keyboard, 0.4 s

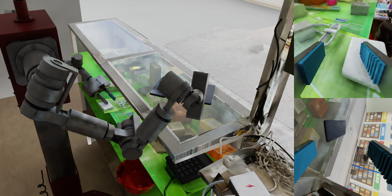R 197 487 817, 29 43 86, 15 -90 40, 73. L -214 812 1270, 69 43 -58, -65 0 -76, 50. Camera 841, 0 53 85, 100 0 0

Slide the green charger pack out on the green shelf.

L> a18 f1 w3 e4 x1
